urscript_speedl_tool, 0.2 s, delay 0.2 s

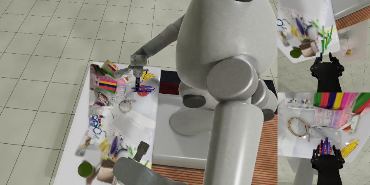R -7 1045 669, -4 100 0, 0 0 100, 56. L -34 946 122, -2 99 10, 89 6 -46, 29. Camera 1100, 0 86 51, 100 0 0

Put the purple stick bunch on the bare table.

speedl(in_tool([-0.001, 0.007, 0.038, -0.01, 0.00, 0.00]), a=5) # right
rq_move(44) # right
speedl(in_tool([0.000, 0.000, 0.000, 0.00, 0.00, 0.00]), a=5) # left
rq_move(148) # left
